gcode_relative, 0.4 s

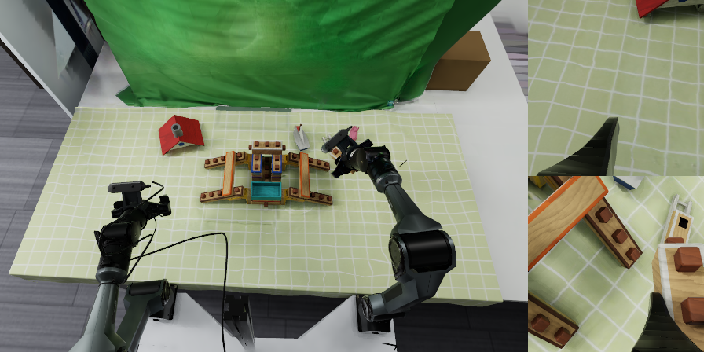R 418 -223 137, 48 9 -88, 66 -69 29, 31. L 238 338 159, 67 11 -74, 17 -98 2, 91. Camera -83 -6 977, 45 3 -89, 5 -100 0

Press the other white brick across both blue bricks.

T1 G91 G1 X-39.6 Y99.3 Z27.3 A11.8 B3.0 C22.8 S0.0
T2 G91 G1 X0.0 Y0.0 Z0.0 A0.0 B0.0 C0.0 S91.7
